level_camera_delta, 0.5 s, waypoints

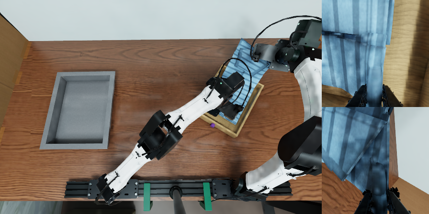R 433 588 430, 23 76 61, 16 -64 75, 11. L 217 744 275, 19 97 14, -54 22 -81, 12. Camera 799, -3 94 35, 100 3 0

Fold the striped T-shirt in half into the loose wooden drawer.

R493492490505501499489 L494513500498500501488
